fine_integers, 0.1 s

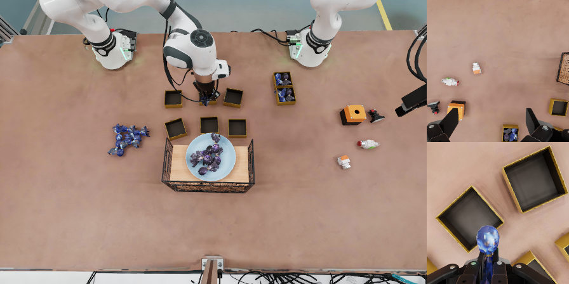R 293 -14 86, -2 2 -100, 59 80 0, 13. L 573 511 460, 4 -9 -100, 12 -99 9, 89. Camera 825 29 934, -35 -2 -94, 0 100 -2
29270,-1398,8599,-9751,-29577,-200,1345,57297,51079,45973,30468,1858,576,8920

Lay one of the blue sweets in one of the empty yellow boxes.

28949,2758,7413,-7684,-30433,124,37,57297,51079,45977,30468,1857,576,8920
